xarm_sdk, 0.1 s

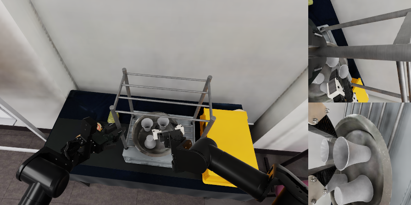R 601 2 201, 67 22 -71, -31 95 0, 66. L 493 192 349, 74 -47 -47, -53 -85 0, 18. Camera 152 3 1051, 57 7 -82, 12 -99 0
right.set_servo_cartesian([600.8, 2.2, 200.6, 179.9, 45.1, -162.3])
right.set_gripper_position(678)
left.set_servo_cartesian([493.0, 192.0, 348.9, 179.9, -61.8, -32.2])
left.set_gripper_position(185)

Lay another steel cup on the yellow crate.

right.set_servo_cartesian([609.7, 4.9, 191.2, 180.0, 45.2, -162.3])
right.set_gripper_position(683)
left.set_servo_cartesian([492.8, 191.9, 348.9, 179.8, -61.8, -32.3])
left.set_gripper_position(0)
